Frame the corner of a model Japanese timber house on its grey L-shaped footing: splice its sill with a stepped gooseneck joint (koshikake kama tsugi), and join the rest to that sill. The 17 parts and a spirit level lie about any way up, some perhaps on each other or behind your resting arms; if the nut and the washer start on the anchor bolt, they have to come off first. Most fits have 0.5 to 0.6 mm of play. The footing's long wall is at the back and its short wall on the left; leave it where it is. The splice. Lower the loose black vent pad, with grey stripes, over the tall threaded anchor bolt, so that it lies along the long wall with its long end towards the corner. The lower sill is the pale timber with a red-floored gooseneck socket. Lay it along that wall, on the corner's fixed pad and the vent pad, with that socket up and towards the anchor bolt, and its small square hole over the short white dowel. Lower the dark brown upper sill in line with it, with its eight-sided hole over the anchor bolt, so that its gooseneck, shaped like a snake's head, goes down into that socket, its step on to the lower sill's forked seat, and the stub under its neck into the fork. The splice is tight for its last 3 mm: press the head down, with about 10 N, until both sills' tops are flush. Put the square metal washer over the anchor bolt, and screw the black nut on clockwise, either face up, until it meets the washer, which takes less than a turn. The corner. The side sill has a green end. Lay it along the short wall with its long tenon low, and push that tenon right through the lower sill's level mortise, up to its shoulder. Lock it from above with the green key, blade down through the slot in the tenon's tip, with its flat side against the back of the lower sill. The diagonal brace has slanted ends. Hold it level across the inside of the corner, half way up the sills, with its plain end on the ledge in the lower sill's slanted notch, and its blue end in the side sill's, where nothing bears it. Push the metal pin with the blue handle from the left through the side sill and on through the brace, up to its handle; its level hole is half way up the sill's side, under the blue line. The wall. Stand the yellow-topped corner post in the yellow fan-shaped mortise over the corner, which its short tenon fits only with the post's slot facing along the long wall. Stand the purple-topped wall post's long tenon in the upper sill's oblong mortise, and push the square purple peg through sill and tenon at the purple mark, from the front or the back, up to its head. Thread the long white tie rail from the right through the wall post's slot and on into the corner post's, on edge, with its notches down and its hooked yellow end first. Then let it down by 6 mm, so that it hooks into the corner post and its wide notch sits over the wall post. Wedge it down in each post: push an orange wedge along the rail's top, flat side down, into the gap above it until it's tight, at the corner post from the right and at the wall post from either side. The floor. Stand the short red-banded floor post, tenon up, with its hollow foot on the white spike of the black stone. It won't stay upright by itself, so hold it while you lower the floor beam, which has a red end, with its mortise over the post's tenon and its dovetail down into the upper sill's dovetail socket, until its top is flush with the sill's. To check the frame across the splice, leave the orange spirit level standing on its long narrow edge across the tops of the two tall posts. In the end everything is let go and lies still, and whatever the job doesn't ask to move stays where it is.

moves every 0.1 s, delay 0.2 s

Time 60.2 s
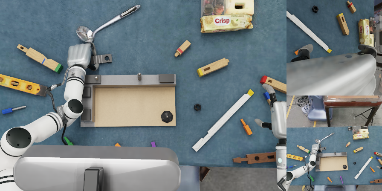C581 R595737283466581548507452587106e609665202 L456780332549587509483499598031e421688251

L500493500
L500486500
L501471501
L503460501
L511451497501501500490
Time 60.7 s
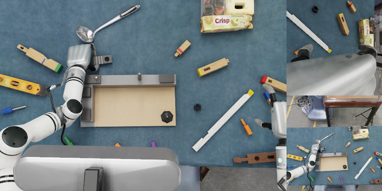C581 R595737283466581548507452587106e609665202 L456776331549587508483501599031e419683253

L517447493501502500490
L524447488501504499490
L527450486501504499490
L533456482501505500490
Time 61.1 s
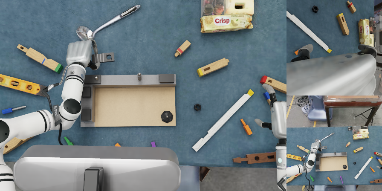C581 R595737283466581548507452587106e609665202 L462757327550587506486501599031e415669257

L537459479502505500490
L534474480502505500490
L526487485501504500490
L520494488
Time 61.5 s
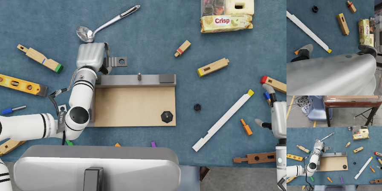C581 R595737283466581548507452587106e609665202 L474744319550587504492500600031e417659259

L518495490501503500490
L514495493
L511498496
L510500497
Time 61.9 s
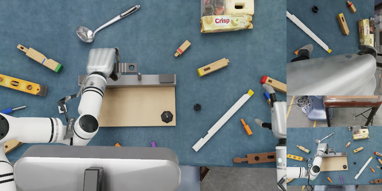C581 R595737283466581548507452587106e609665202 L481742314550587502496500600031e421658260

L509502497501501499490
L507500499
L506500499501501500490
L506500499
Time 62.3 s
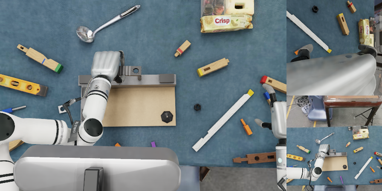C581 R595737283466581548507452587106e609665202 L485743312550587502497500600031e424660260

L505500500
L504499500
L503498501
L503498501
